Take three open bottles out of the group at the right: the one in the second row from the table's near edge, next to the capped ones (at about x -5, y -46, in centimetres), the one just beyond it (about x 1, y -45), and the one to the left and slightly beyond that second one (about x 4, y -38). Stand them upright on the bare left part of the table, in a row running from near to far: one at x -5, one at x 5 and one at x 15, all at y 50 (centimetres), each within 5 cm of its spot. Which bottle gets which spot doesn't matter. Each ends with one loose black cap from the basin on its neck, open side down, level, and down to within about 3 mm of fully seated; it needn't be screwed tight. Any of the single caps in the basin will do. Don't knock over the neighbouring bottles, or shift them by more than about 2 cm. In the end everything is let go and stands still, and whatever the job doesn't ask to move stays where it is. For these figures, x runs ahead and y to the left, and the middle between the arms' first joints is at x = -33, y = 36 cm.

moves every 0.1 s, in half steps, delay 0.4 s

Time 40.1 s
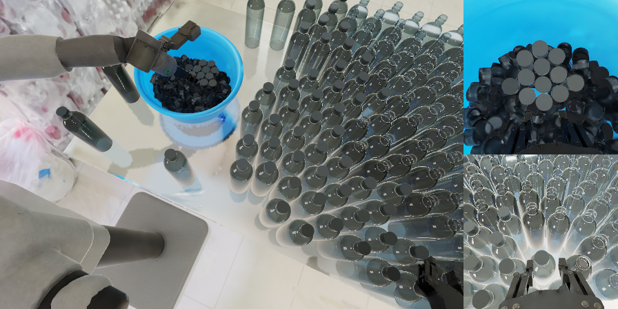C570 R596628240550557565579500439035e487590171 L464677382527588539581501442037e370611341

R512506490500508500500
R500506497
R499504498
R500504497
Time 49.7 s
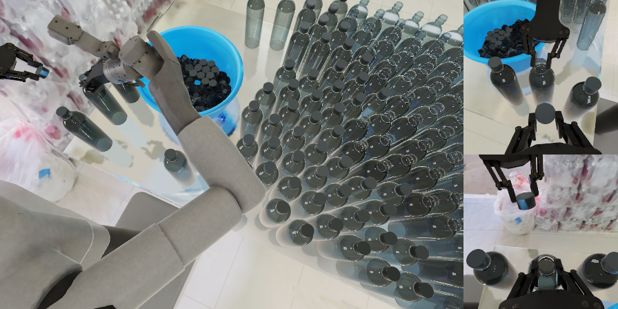C570 R399641354420555523528501596022e499620275 L376634354580560498497500400027e273610295

hold
hold
hold
R497498500500500500514
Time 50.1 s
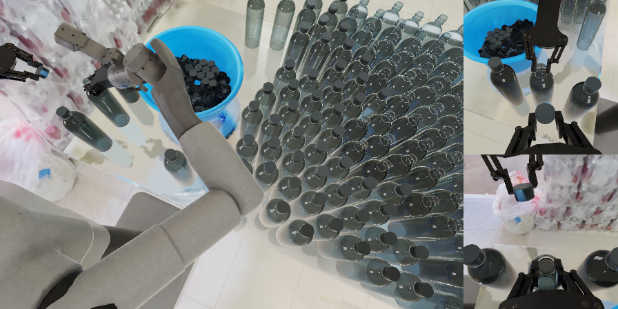C570 R399646354420555523528501596022e498623274 L376634354580560498497500400027e273610295

R497498500500500500515
R500498500500500500512
hold
hold
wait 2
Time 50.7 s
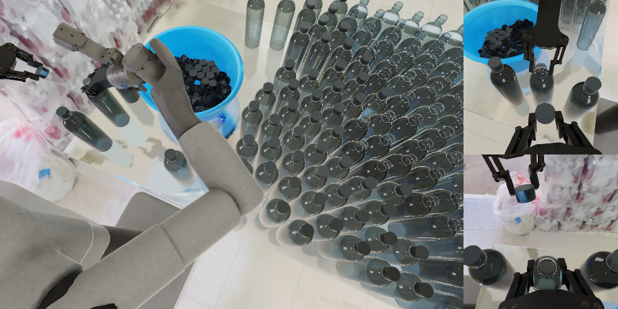C570 R399645354419555523528501596034e498623274 L376634354580560498497500400027e273610295

R520480496
R538462489
R570442484502502499500 L520506499
R590436477502504499500 L541510500500500503490
R612444475502512496500 L549514493498502507490
R619460468499516493500 L547514494498502507490
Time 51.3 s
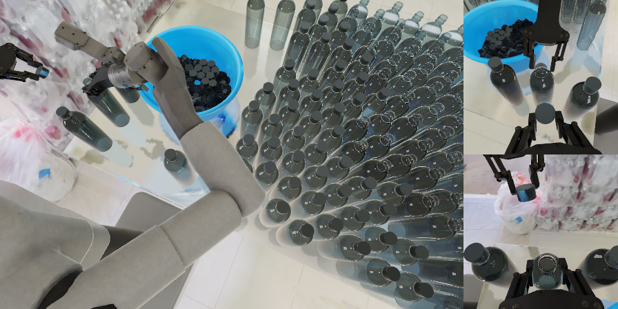C570 R400644353419555523528501596035e499623273 L376634354580560498497500400027e273610295

R608470470499514493500 L540514495
R592474476499512496500e527488439 L535512495499502506490
R568482482500508497500e517494455 L527510495
R552488488500508497500 L522508495
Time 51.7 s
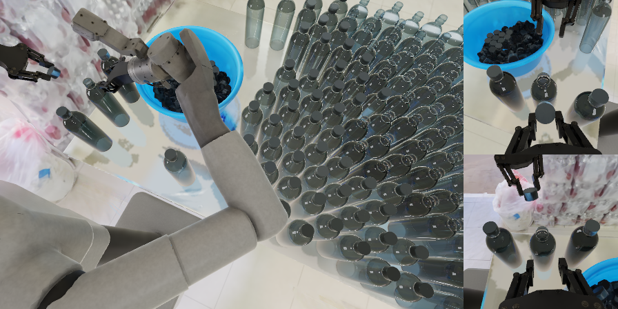C570 R421632347422556527533501594035e508616262 L384635354579562498498500400027e275606301

R526494491 L510506497
R507498496 L502504496
hold
hold
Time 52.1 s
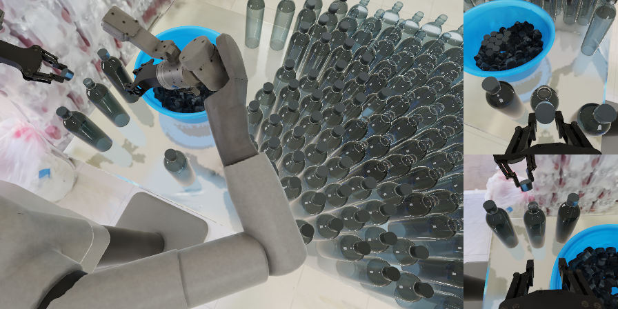C570 R438627343426559532540501592035e514612251 L391637354577564498497500400027e278603306

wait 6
L518510500501500494490
L534518500501500489490
L536518496498500494490
L532512494
L526506497501502504490
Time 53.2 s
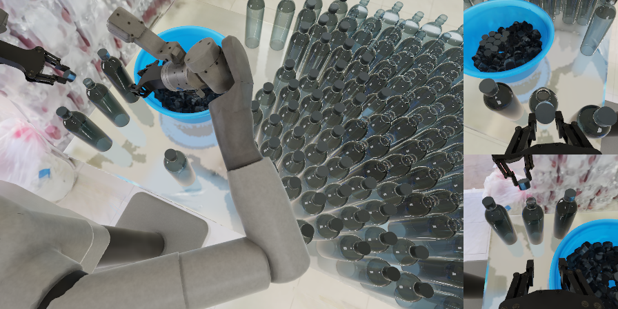C570 R440627342426559533541500591035e514612248 L392638354578563498497500400027e278602308

L519504497501502507490
L513500500500500513490
L510496502501500520490
L510494502502500522490
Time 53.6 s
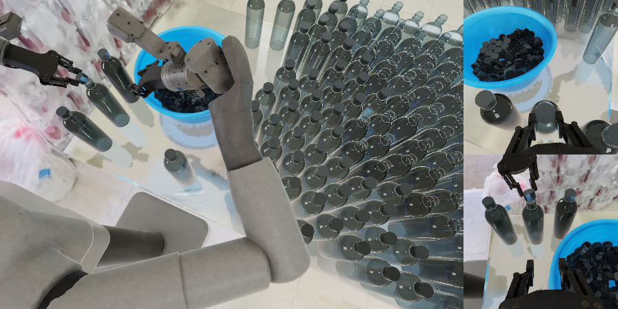C570 R440627342426559533541500591035e514612248 L398640354580560498498500400027e280601310

L510494502503500519490
L507494502503502519490
L507494502502502522490
L507494502502500522490
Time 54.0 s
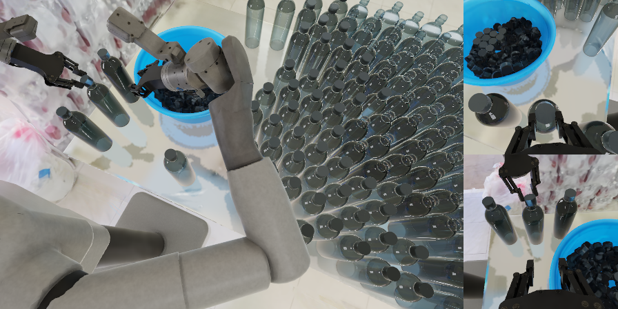C570 R440627342426559533541500591035e514612248 L401642353572570497497499400027e284597316

L507494502504500520490
L503498503503502519490
L500500503503502519490
L497504503502500512490
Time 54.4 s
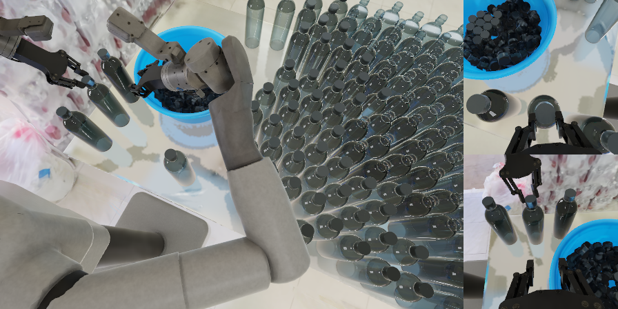C570 R440627342426559533541500591035e514612248 L401642353560580498497499400027e290591322

L497506503
L497510503
L498510501e502484496
L500506500e502482496
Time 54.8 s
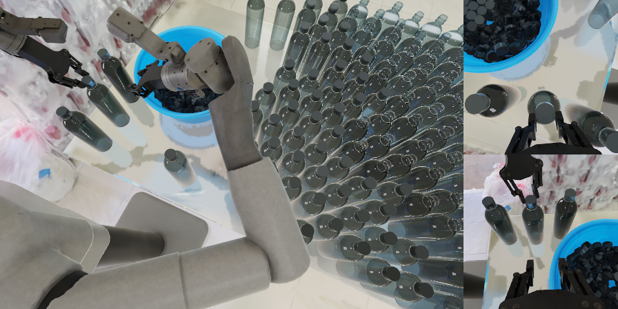C570 R440627342426559533541500591035e514612248 L401642353548588498497500400027e296586327

hold
hold
hold
hold
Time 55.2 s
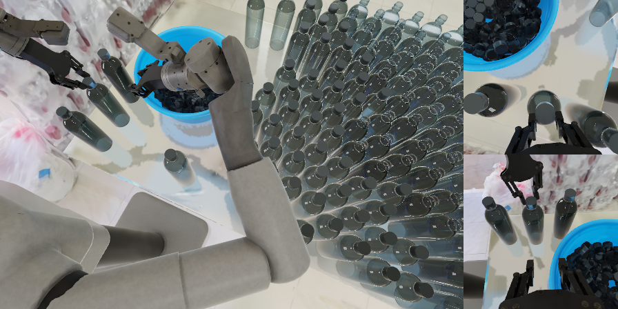C570 R440627342426559533541500591035e514612248 L401644353548588498497500400027e296585326

L500502500500500503518
L500502500500500503518
L500500500500500500514
hold
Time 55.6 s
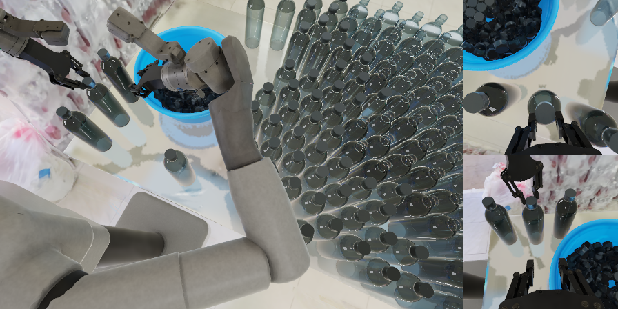C570 R440627342426559533541500591035e514612248 L401644353548588499497500400027e296584326

hold
hold
hold
L500478500
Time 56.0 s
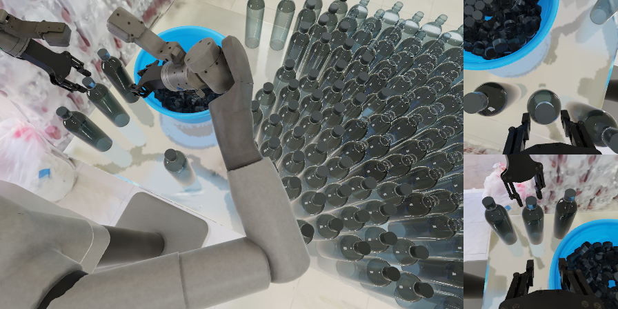C570 R440627342426559533541500591035e514612248 L400644353547588498497500400043e296584326

L500458500
L480444504501496489500
L460440505501494476500
L447452505500492469500
L444466505500492469500
L452480501501492476500
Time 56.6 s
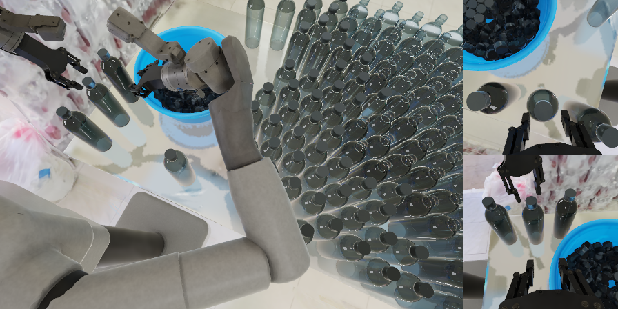C570 R440627342426559533541500591035e514612248 L400639353548588498497499400044e295584324

L463484502502494480500
L482492500501498489500
L494498499
hold
